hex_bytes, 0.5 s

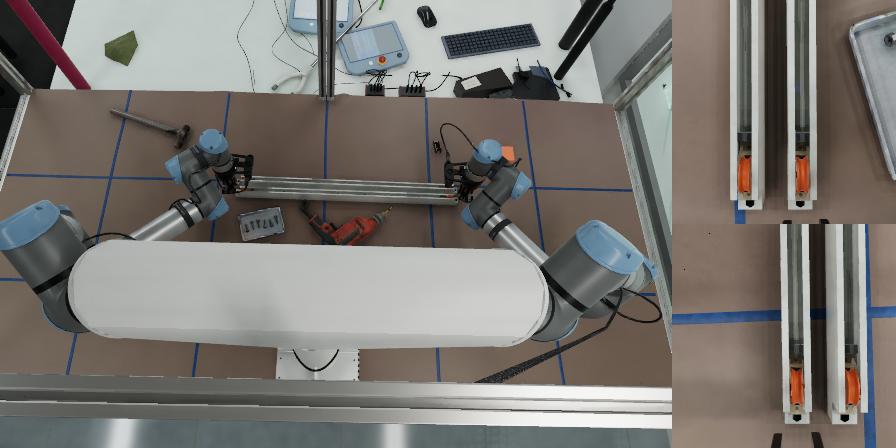R 480 1524 713, 0 100 0, 3 0 100, 22. L -341 1526 739, 1 100 0, -4 0 -100, 22. Camera 1598, 2 93 36, 100 -2 0

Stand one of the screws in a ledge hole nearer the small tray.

8047FD804800800800BF57FF803808800800800BF3
